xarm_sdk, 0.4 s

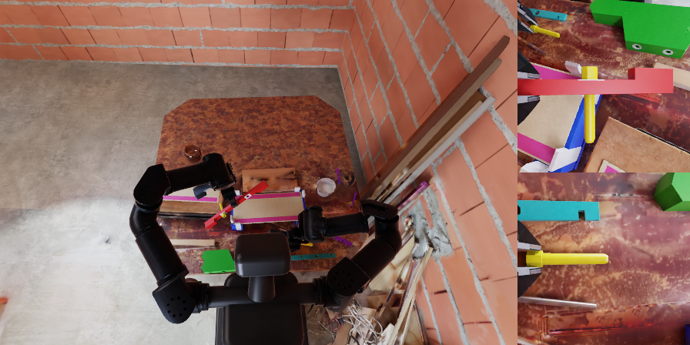R 246 -119 20, 1 31 -95, 100 -4 0, 17. L 404 106 195, -23 -20 -95, 92 29 -28, 16. Camera -90 4 1328, 49 -1 -87, -4 -100 -1
right.set_servo_cartesian([245.6, -118.5, 20.3, -179.9, -17.9, 87.7])
right.set_gripper_position(134)
left.set_servo_cartesian([404.1, 105.5, 194.8, -163.8, 6.5, 109.3])
left.set_gripper_position(128)

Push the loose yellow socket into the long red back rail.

right.set_servo_cartesian([243.7, -118.8, 57.8, -179.8, -17.9, 87.6])
right.set_gripper_position(0)
left.set_servo_cartesian([404.0, 105.5, 194.8, -163.7, 6.5, 109.3])
left.set_gripper_position(0)
